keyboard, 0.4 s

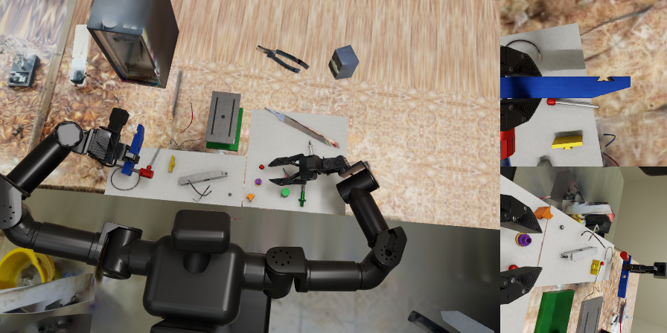R 82 1350 366, -90 43 0, -5 -11 99, 47. L -422 1332 412, 8 99 10, 96 -5 -26, 26. Camera 1445, 0 96 28, 100 0 0

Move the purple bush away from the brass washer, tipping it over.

R> a1 f8 k1 q4 l1 L> a13 f13 s8 e1 j1 x26
